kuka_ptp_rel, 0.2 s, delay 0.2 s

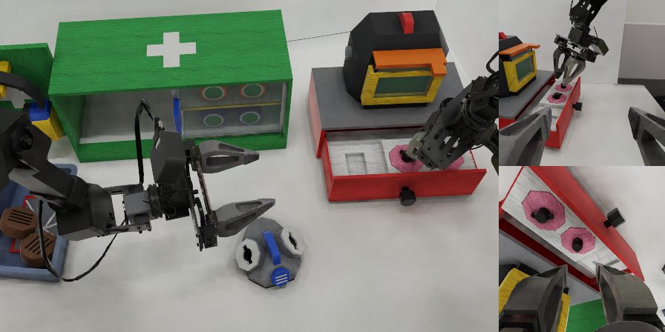R joints -1 7 37 29 28 108, 382 -247 126, 34 24 -91, -72 69 -9, 34. L joints -15 19 53 -116 81 164, 276 19 215, 18 -98 -3, -98 -18 -1, 68. Camera -104 59 826, 55 -4 -83, -7 -100 0

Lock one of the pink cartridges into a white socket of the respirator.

R: PTP_REL {A1 0.10, A2 -0.34, A3 0.29, A4 0.17, A5 -0.25, A6 -0.32}
R: GRIP(35.2)
L: PTP_REL {A1 0.06, A2 -0.05, A3 -0.05, A4 0.05, A5 -0.02, A6 -0.10}
L: GRIP(69.6)
